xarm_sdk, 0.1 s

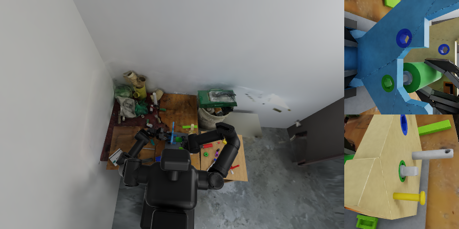R 352 -65 120, 49 25 -83, -86 2 -50, 44. L 384 55 57, -2 -87 -50, -100 3 0, 32. Camera -85 14 1424, 47 2 -88, 9 -100 2
right.set_servo_cartesian([351.7, -64.6, 120.5, -148.8, 13.1, -83.7])
right.set_gripper_position(349)
left.set_servo_cartesian([384.5, 54.7, 56.5, -179.8, -60.3, -91.7])
left.set_gripper_position(255)

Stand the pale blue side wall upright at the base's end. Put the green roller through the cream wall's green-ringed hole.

right.set_gripper_position(215)
left.set_servo_cartesian([383.8, 43.6, 56.5, -179.9, -60.4, -91.7])
left.set_gripper_position(116)
